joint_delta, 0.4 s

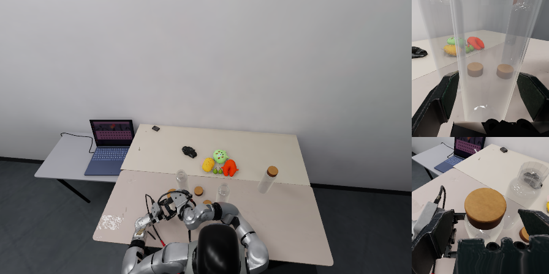R joints -81 11 50 -2 103 41 -88, 229 192 210, 66 57 -49, 65 -76 -1, 81. L joints 18 61 -1 2 -60 -23 -58, 232 204 103, 62 -78 -4, -78 -62 2, 63. Camera -86 37 1017, 64 3 -77, 6 -100 0

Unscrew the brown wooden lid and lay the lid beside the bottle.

R481534499570453486517501 L495494498514504490496459
